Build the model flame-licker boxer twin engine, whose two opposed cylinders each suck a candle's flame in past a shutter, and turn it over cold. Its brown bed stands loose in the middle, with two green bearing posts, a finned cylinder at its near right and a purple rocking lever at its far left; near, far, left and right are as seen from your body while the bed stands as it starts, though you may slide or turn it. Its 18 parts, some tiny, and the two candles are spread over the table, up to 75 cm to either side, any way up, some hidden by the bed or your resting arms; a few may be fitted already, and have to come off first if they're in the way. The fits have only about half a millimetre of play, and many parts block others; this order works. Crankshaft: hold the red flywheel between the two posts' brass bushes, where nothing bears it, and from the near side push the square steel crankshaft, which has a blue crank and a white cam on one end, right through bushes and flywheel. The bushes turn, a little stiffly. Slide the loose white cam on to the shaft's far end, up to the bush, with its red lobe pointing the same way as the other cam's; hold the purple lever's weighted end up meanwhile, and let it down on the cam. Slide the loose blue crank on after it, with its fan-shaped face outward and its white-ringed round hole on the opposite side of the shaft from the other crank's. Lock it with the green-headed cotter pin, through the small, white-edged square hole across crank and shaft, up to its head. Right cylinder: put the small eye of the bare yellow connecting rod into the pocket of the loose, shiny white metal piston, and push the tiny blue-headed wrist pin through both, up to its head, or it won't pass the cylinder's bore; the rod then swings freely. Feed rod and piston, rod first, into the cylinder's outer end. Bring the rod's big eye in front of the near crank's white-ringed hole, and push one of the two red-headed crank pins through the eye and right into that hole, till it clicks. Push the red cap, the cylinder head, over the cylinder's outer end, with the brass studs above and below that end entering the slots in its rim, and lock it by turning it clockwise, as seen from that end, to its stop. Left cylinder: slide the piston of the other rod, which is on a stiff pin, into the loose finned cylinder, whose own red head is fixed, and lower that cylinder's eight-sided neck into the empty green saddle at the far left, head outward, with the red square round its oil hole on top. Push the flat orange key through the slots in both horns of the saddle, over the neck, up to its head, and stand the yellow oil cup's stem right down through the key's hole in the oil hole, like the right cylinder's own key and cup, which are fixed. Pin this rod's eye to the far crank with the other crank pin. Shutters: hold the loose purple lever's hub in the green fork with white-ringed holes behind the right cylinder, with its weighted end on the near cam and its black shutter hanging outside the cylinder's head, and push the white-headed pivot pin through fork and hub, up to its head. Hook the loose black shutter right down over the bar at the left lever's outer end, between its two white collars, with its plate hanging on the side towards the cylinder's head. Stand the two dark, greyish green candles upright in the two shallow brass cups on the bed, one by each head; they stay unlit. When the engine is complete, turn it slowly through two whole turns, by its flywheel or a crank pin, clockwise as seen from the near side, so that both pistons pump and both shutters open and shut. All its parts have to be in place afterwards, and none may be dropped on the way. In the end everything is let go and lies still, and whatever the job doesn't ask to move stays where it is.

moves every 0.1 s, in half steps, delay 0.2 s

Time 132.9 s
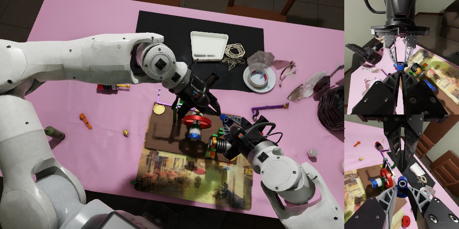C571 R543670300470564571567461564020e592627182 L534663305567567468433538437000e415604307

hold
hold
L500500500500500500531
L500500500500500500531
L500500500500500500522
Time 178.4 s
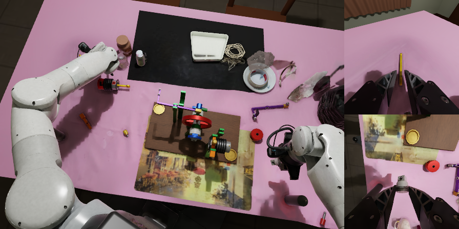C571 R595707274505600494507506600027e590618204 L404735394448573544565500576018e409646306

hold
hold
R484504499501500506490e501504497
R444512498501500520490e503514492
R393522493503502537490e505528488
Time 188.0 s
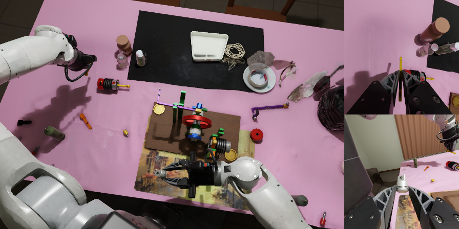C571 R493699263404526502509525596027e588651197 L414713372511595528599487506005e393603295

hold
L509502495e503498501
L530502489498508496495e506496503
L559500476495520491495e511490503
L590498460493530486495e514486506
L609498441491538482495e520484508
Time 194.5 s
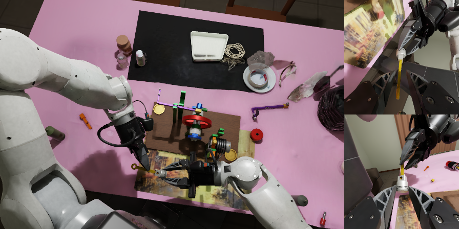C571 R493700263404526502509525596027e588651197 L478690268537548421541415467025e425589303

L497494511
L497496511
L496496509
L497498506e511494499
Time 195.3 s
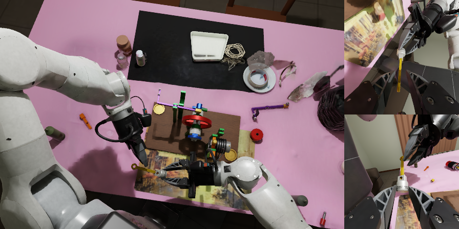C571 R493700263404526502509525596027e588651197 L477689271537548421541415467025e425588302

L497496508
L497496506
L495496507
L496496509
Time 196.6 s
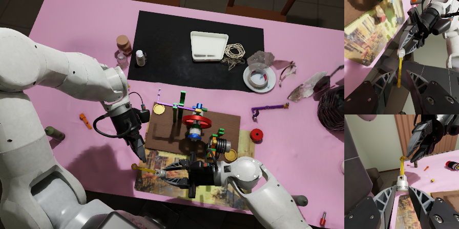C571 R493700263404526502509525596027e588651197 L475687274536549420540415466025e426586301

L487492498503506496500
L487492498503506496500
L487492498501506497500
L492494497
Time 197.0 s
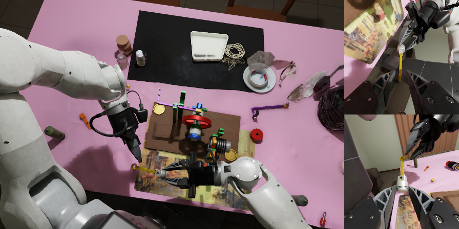C571 R493700263404526502509525596027e588651197 L472686274533550420536415462025e424585300

L492496497501502497500
L492496497503504496500
L492496497
L492496497502504499500
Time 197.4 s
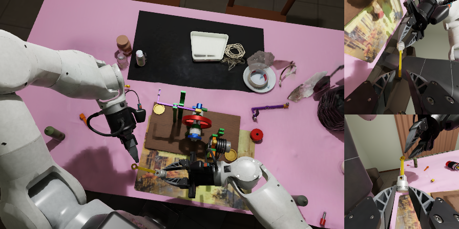C571 R493700263404526502509525596027e588651197 L471685274532550419535415461025e424584299

L492496497
L493496499499504498500
L492498497
L494500501502502499500
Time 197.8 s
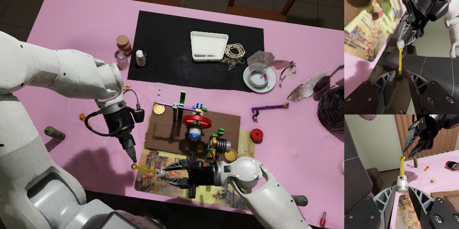C571 R493700263404526502509525596027e588651197 L469684273530551419533415459025e423583298

L493498499502504499500
L493496499
L494496497501502497500
L492498497501504497500
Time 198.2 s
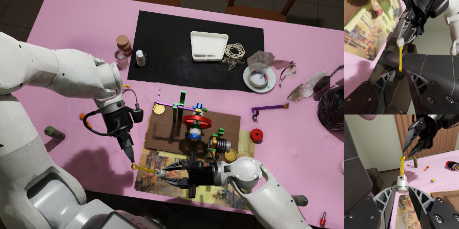C571 R493700263404526502509525596027e588651197 L468684274529551419531415458025e422583298

L492498497
L496498500e483504498
Le483504498
hold
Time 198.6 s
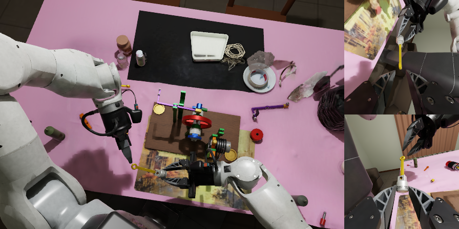C571 R493700263404526502509525596027e588651197 L466683273527551418530415457025e421583297

hold
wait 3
L474520507508504507500e504496498
L403566526525514530500e516490496
L310600552540524556500e533482494
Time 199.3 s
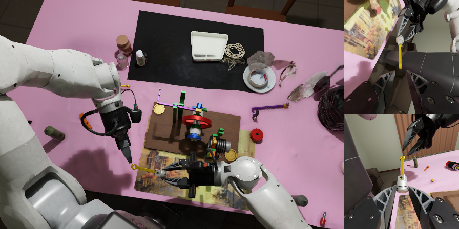C571 R493700263404526502509525596027e588651197 L465684274527552419530416456025e421583297

L244592576549532571500e544480493
L225550588548536574500e545480492
L262504580539534561500e540482490
L344484552522524538500e526488493
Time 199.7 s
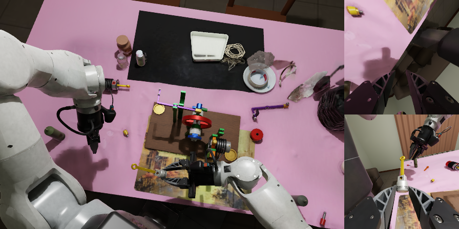C571 R493700263404526502509525596027e588651197 L417702290478579443545457422025e427580296

L437488517507508517500e512496498
L487496500
hold
hold
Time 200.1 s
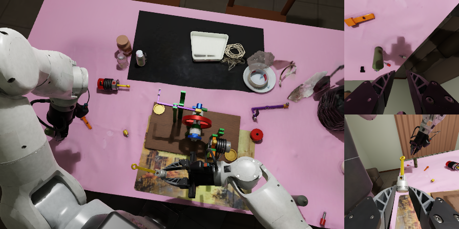C571 R493700263404526502509525596027e588651197 L398701297459579454543472414025e431578295

hold
L487502505502504504500e504502503
L453508518506512511500e502508508
L407512538510524519500e504518516
L372510554513532525500e503526523
L353504564515542528500e503532528
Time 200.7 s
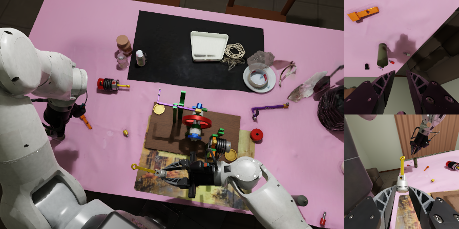C571 R493700263404526502509525596027e588651197 L391701300452578460538478410025e431579296

L348496573513548529500e503536528
L357488573508552528500e502540530
L374482570504552525500e503542528
L398482560502548521500e501538524
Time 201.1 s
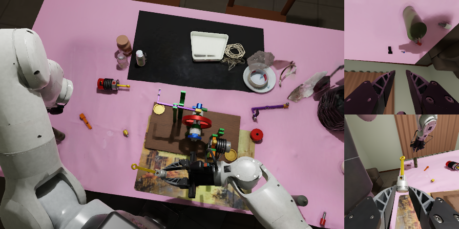C571 R493700263404526502509525596027e588651197 L358701319426567493504494400025e432586302

L423484552499542516500e500534521
L448490534497532511500e499526516
L469494519497520506500e500516509
L486500503498508501500e500508504
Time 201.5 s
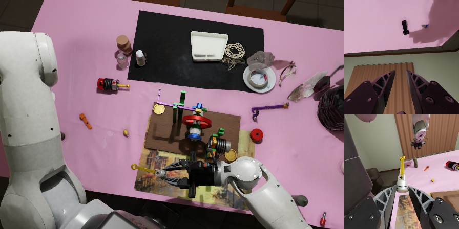C571 R493700263404526502509525596027e588651197 L344698330421559516476494403025e432592305

L496500500
hold
hold
hold
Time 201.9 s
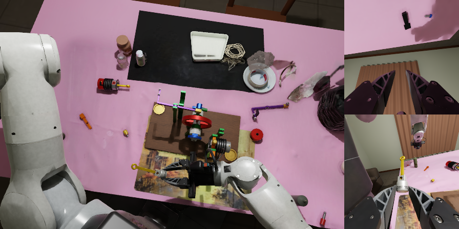C571 R493700263404526502509525596027e588651197 L341698331421558520470493405025e432594307

L497502504498502501500e501504502
L490504519497512504500e497516508
L479510538495528507500e491530514
L472518551491540509500e485544519
L472528555487550509500e482556521
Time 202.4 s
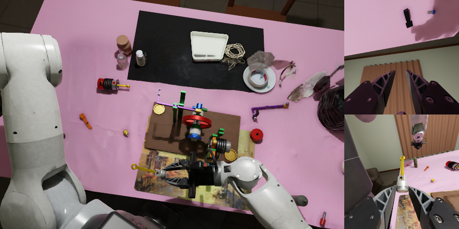C571 R493700263404526502509525596027e588651197 L340698335422557526463491407025e432596307

L478540557481558508500e477566521
L484554542475564504500e471574518
L492568524469568501500e466578513
L499580494460570496500e462580509
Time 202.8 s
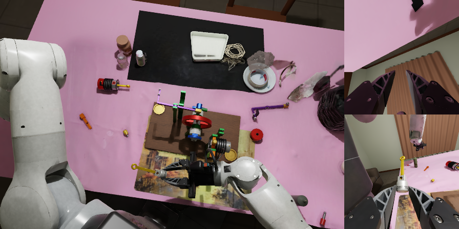C571 R493700263404526502509525596027e588651197 L337706349438559552427479436025e427609311

L506586461453568493500e461578503
L506584425449564488500e457574495
L504576392444556484500e454568490
L496558369443548482500e457560487
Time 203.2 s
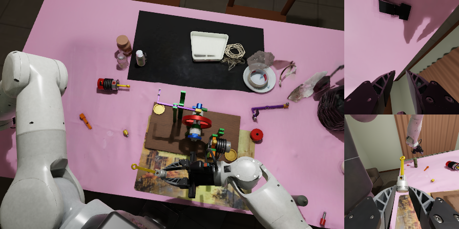C571 R493700263404526502509525596027e588651197 L340722345467576555406472481025e421622313

L494540359443540482500e459552483
L488522362447532485500e464542483
L488506378455524487500e469532485
L488496405468516490500e476524488
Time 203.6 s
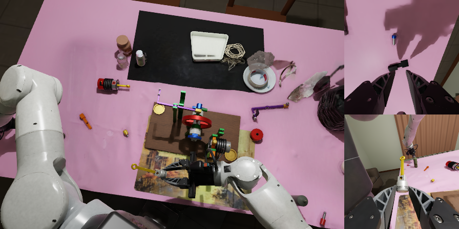C571 R493700263404526502509525596027e588651197 L341733319494596526403487523025e413634310

L492496441481508494500e485514492
L493498474490504498500e493506495
L498500492
L499500498
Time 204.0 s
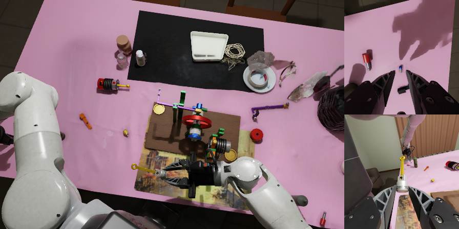C571 R493700263404526502509525596027e588651197 L339733303502600506406499534025e409638308

hold
hold
L500500496
L500500496
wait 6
L499504498512496496494
L501510497523494492494
L500514496527490491500
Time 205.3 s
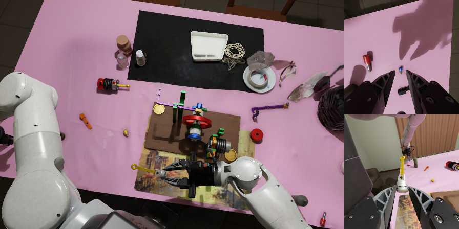C571 R493700263404526502509525596027e588651197 L339733303502600507406500535024e407638307

L500516500527492491500
L499518503520494494500
L502520508512496496500
L503518510506498499500
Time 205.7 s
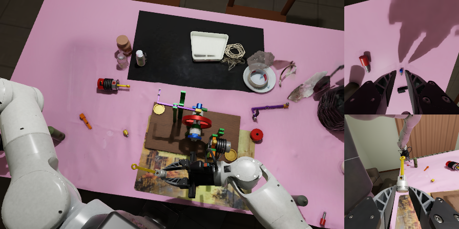C571 R493700263404526502509525596027e588651197 L339736301508597525404500529020e400637304

L499514507
L501512506
L500510504
L500506504
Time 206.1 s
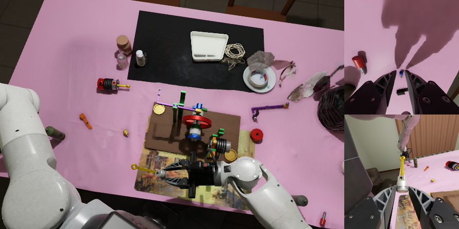C571 R493700263404526502509525596027e588651197 L340739302508596527404500529020e398637302

L497502504
L497502504
L499502503500500500480
L499500503500500500480
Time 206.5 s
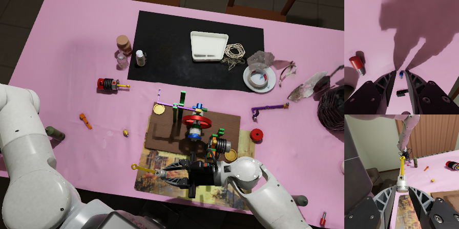C571 R493700263404526502509525596027e588651197 L340740303508596527404500529020e398638302

L499500503500500500492
L499500503502500499493
L499500503502500499493
hold
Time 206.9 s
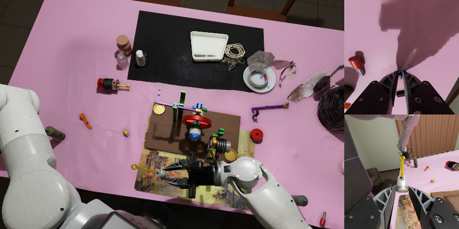C571 R493700263404526502509525596027e588651197 L339740303508596528404500528008e397638302

hold
hold
L502492504
L501484502
L499476503
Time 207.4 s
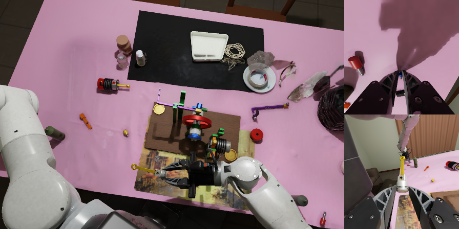C571 R493700263404526502509525596027e588651197 L339740303508596528404500528008e397637302

L501472502
L502472504
L499484503
L499494503
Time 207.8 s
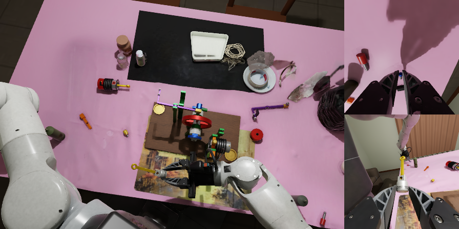C571 R493700263404526502509525596027e588651197 L339734302509596528404500528008e398636303

hold
hold
L505496513501494497493
L506490524502488495493
L510488531503486494493
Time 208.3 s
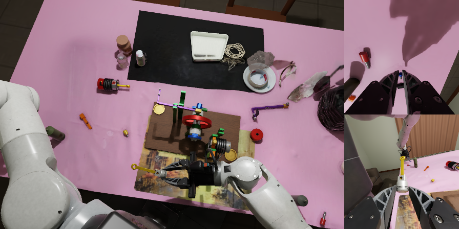C571 R493700263404526502509525596027e588651197 L340734303509596528404501527008e399634303

L508488532504486495493
L507494521503492496493
L506492520503492496493
L507490526502488495493
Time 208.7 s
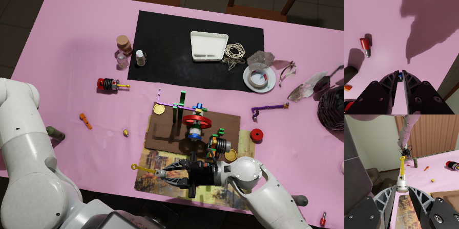C571 R493700263404526502509525596027e588651197 L341732308510595530402504518008e400632304

L511488530503488494493
L511488530503488494493e501476502
L508490523502490495493e498478501
L508490523502490495493
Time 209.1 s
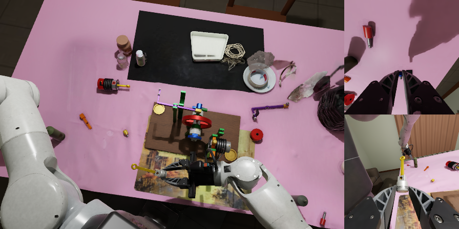C571 R493700263404526502509525596027e588651197 L343730313511594532401508510008e401630305

L508490523502488495493
L509488527503490494493
L510490524502492495493
L508492520501492497493
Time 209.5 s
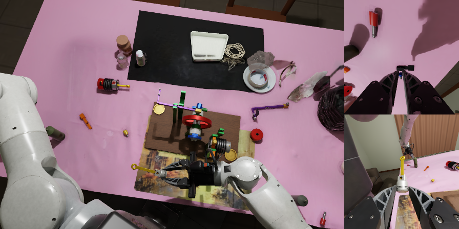C571 R493700263404526502509525596027e588651197 L344728316512593534401512503008e401627305

L508492520503492496493
L504494512501494497493e496482497
L505494509501496497493e496480497
L505494513503494496493
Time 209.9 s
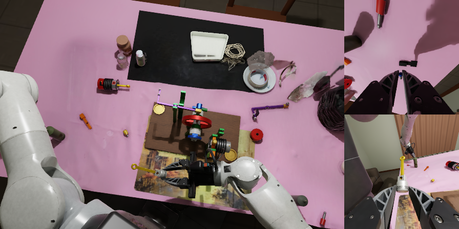C571 R493700263404526502509525596027e588651197 L346726320513593535401515497008e402625306

L506494511501494497493
L504494512
L506494511501496497493
L506496511
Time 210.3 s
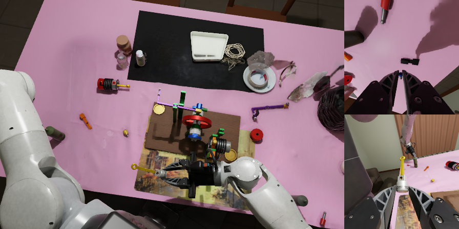C571 R493700263404526502509525596027e588651197 L347726322514592536402517494008e402623306

L505496509502496499493
L503496510
L502496508499496498493e496486497
L502496508e496484497
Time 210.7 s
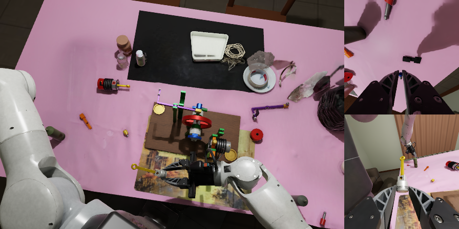C571 R493700263404526502509525596027e588651197 L348725324514592537402518492008e402622306

L503494510502496499493
L502496508
L504498507501496497493
L502496508
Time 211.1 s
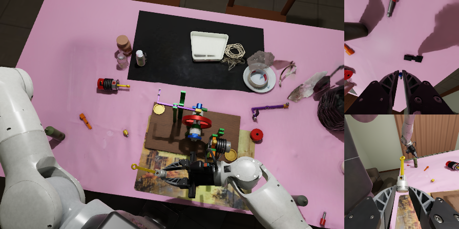C571 R493700263404526502509525596027e588651197 L348724325514592537402519489008e402620306

L503496510
L502496508500496500493
L503496510
L501498506
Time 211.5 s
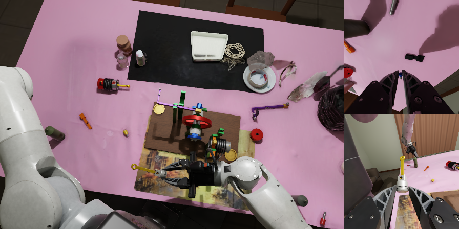C571 R493700263404526502509525596027e588651197 L349724326515591538403521487008e403620306

L499498503
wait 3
L501500506502498499493e499498498
L502502517504492500493e499492498
L506504533507486501493e502486499
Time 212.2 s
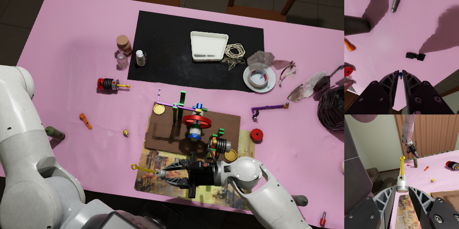C571 R493700263404526502509525596027e588651197 L349723327514591538403521486008e403619306

L513506547510480497493e502478499
L522504563512474496493e503472496
L529504568512470493493e503464494
L543500573511466490493e503458492
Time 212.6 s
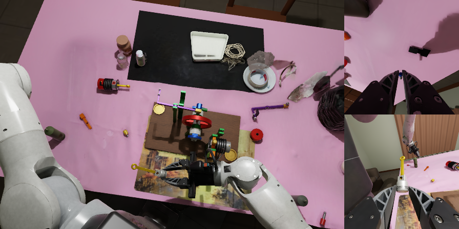C571 R493700263404526502509525596027e588651197 L350724334509589544405521476008e403616305

L553498571507464487493e501454488
L569494572504464482493e501450484
L583490567501464477493e497448481
L600482561498468474493e494446476
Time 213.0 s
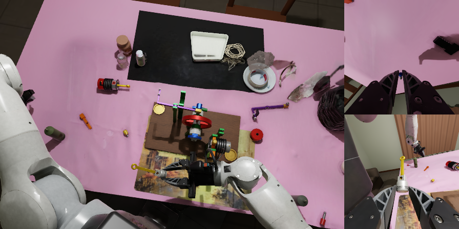C571 R493700263404526502509525596027e588651197 L357725347502587549416528453008e404608304

L616472552494474471493e493444470
L631462544490480469493e491446466
L640450535487488466493e489448463
L647438527485494467493e486452460
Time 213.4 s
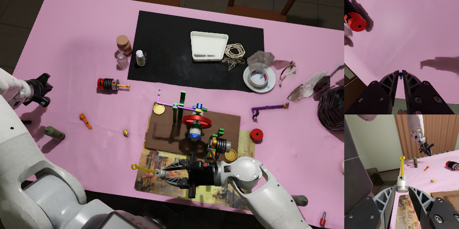C571 R493700263404526502509525596027e588651197 L376722356506589545435538434008e403597299

L644426517486500469493e484456456
L643416506486508469493e483460455
L630414497488512473493e484466456
L615412491491514478493e485470458
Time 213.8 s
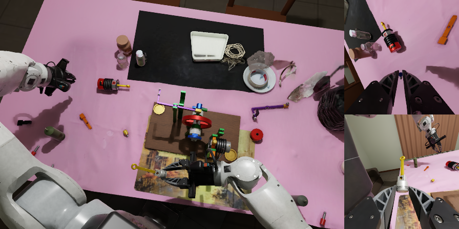C571 R493700263404526502509525596027e588651197 L405710359525591534447542427008e400588291

L597416483492516481493e486474460
L581424482494516485493e486480464
L562438481496514488493e487486471
L544452486498512492493e491490478
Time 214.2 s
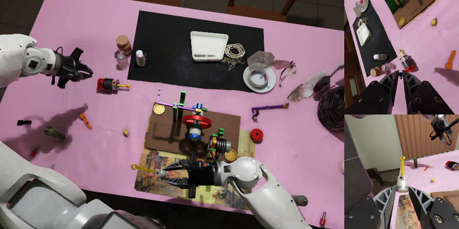C571 R493700263404526502509525596027e588651197 L428692355542588522445544429008e397582282

L525472491500508496493e495494487
L511488499e497498495
L504496500
hold
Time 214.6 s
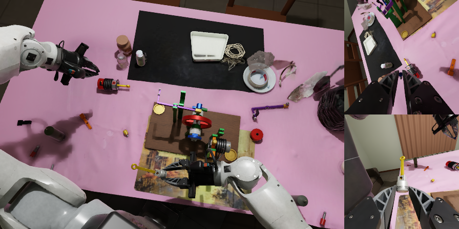C571 R493700263404526502509525596027e588651197 L434686353547586519443545431008e395581279

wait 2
L503500501e503500501
L510498502497500504493e507498505
L520496503492502506493e515496512
L531492504489504510493e522496520
L541490501486504512493e528496524
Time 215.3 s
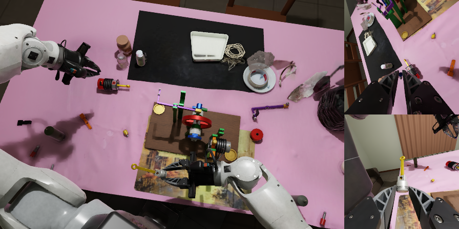C571 R493700263404526502509525596027e588651197 L436685353545588516442542430008e397580280

L555488494483506511493e533498528
L569486484479508511493e537500532
L580484472474510511493e543502534
L591482459471512509493e544504536
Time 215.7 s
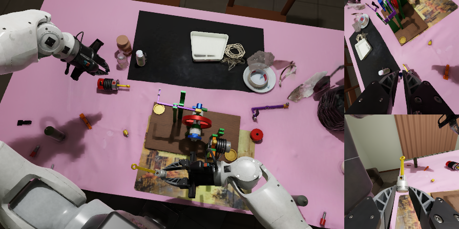C571 R493700263404526502509525596027e588651197 L447683351538593502437528428008e403580285

L596480443468516508493e545508535
L597476431466518504493e545510535
L594472421463518503493e544512533
L585468417463520503493e541516531
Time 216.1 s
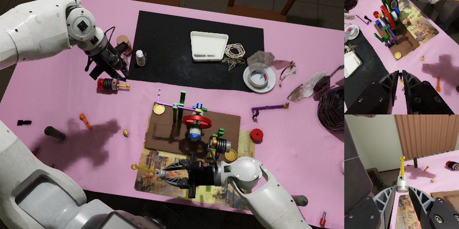C571 R493700263404526502509525596027e588651197 L463679341532592480429509430008e411581291

L577466419466520500493e537516528
L565464425469518501493e533516524
L550468435473516501493e526514520
L537474451481514499493e519512515
